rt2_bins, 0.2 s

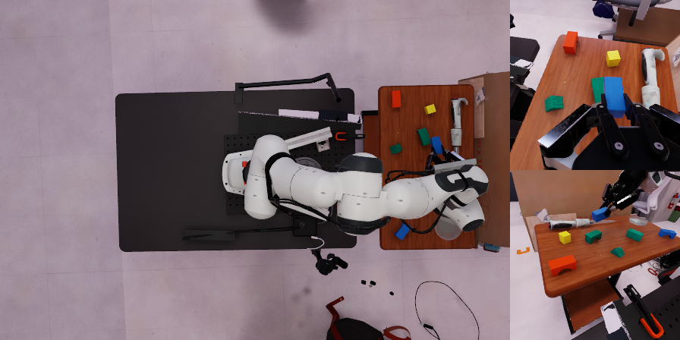R 592 96 97, -12 70 -71, 98 19 2, 29. Camera 9 69 2018, -3 -3 -100, 100 2 -3

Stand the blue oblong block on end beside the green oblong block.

0 129 116 136 105 124 110 254
